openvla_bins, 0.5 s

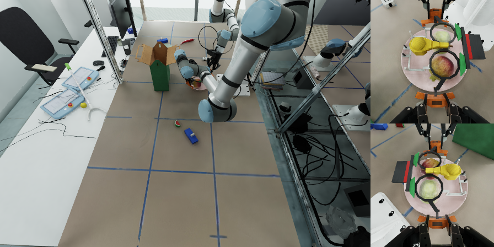R 219 -467 1431, -31 73 61, -63 -64 44, 39. L 33 -341 1344, 23 37 90, 64 64 -43, 39. Camera 996, 1 -56 -83

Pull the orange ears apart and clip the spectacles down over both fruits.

127 132 134 128 128 128 0 128 132 134 129 129 126 0
